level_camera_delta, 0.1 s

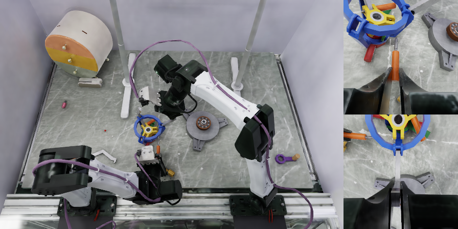R 24 789 460, -37 93 -5, -13 1 99, 9. L -21 880 341, 5 24 97, 96 -29 2, 11. Camera 954, 3 86 51, 100 -4 0

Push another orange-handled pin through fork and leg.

R502498498500500500491 L500500500500500500489
